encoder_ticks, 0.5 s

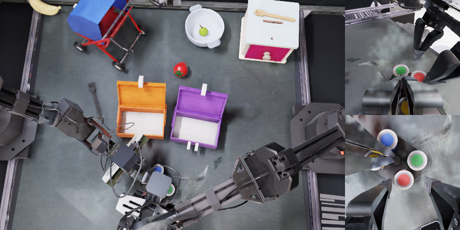R joints 28 57 -56 -17 110 137, -190 10 64, 42 -18 -89, -35 -94 2, 49. L joints -7 15 46 38 -41 -19, -141 22 75, -49 -77 -40, -84 54 0, 0. Camera -196 -25 939, 26 0 -97, 4 -100 1
2371,2701,1413,1855,3299,3609,49,1970,2219,2575,2485,1583,1835,0

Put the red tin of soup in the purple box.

2366,2685,1415,1854,3293,3614,50,1968,2229,2575,2473,1567,1855,0
